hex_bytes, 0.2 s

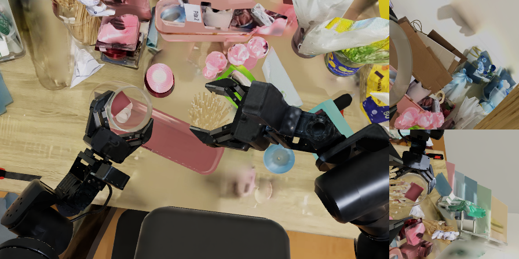R 15 765 166, -83 47 30, 34 1 94, 70. L -126 928 216, 51 -1 86, 70 59 -41, 94. Camera 1160, 0 99 17, 100 0 0

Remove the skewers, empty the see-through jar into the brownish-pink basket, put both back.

7FB7EC81380B80480398C7757EC7FB7F77F2AA8593
